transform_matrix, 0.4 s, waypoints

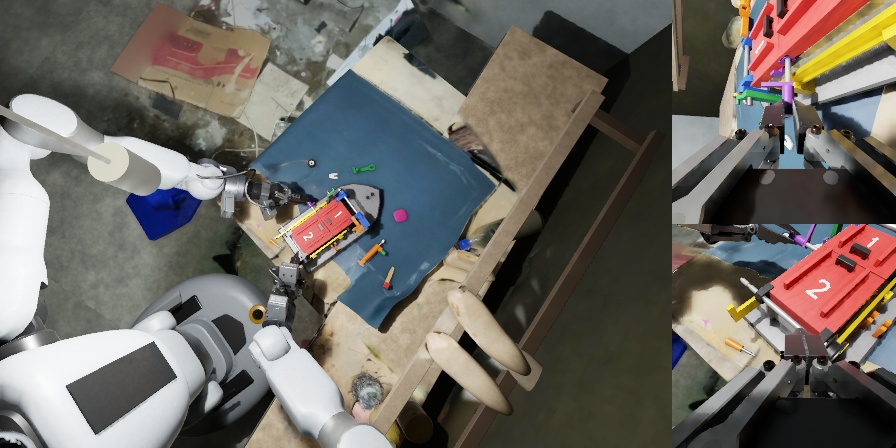R 402 64 66, 56 54 -63, 70 -71 0, 0. L 514 179 62, 66 -61 -43, -52 3 -85, 10. Camera 463 -40 1087, 8 11 -99, 81 -59 0
right matrix: 0.445 0.701 0.558 0.402 0.442 -0.713 0.544 0.064 0.779 0.004 -0.627 0.066; gripper: 0.000
left matrix: -0.533 -0.524 0.664 0.514 -0.791 0.029 -0.612 0.179 0.301 -0.851 -0.430 0.062; gripper: 0.010

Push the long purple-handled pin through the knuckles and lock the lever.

right matrix: 0.444 0.701 0.558 0.401 0.442 -0.713 0.545 0.064 0.780 0.005 -0.626 0.066
left matrix: -0.529 -0.526 0.666 0.515 -0.791 0.023 -0.611 0.173 0.306 -0.850 -0.428 0.062; gripper: 0.000
